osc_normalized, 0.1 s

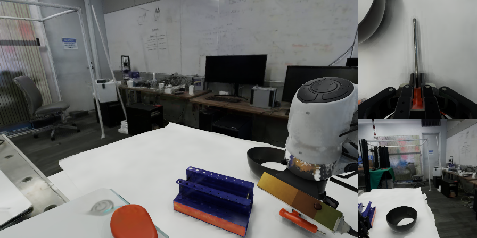R 410 44 23, 6 -32 -95, -100 2 -7, 12. Camera 317 522 407, 71 -63 -32, -67 -74 -3

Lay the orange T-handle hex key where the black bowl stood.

[0.000, 0.000, 0.000, 0.007, -0.001, 0.005, 1.00]
